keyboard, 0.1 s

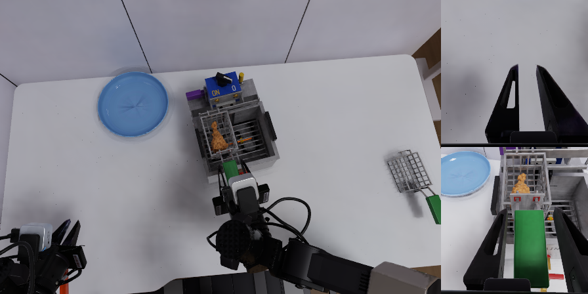R 21 615 129, -25 33 91, 97 2 26, 41. L -304 658 17, 4 64 77, 100 0 -6, 17. Camera 837, 0 96 27, 100 0 0

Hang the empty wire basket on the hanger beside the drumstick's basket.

R> d3 f3 s11 L> x1
